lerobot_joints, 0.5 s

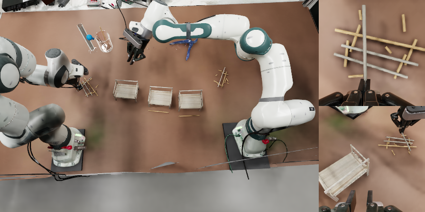R joints 6 72 72 -76 -30 124 -70, 400 145 190, -39 51 -77, 77 63 3, 20. L joints 28 -3 -36 -168 5 162 30, 313 494 37, -6 5 -100, -67 -75 0, 3. Camera -224 12 1145, 34 -2 -94, -5 -100 0
{"right_j1.pos": 5.7, "right_j2.pos": 71.7, "right_j3.pos": 71.6, "right_j4.pos": -76.0, "right_j5.pos": -30.3, "right_j6.pos": 123.9, "right_j7.pos": -69.8, "right_grip.pos": 23, "left_j1.pos": 27.7, "left_j2.pos": -2.5, "left_j3.pos": -35.5, "left_j4.pos": -167.8, "left_j5.pos": 4.7, "left_j6.pos": 161.9, "left_j7.pos": 30.0, "left_grip.pos": 4}

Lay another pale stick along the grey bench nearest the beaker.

{"right_j1.pos": 5.7, "right_j2.pos": 71.7, "right_j3.pos": 71.6, "right_j4.pos": -76.0, "right_j5.pos": -30.3, "right_j6.pos": 123.9, "right_j7.pos": -69.8, "right_grip.pos": 23, "left_j1.pos": 12.9, "left_j2.pos": -20.0, "left_j3.pos": -37.2, "left_j4.pos": -164.6, "left_j5.pos": -16.5, "left_j6.pos": 142.7, "left_j7.pos": 36.5, "left_grip.pos": 0}
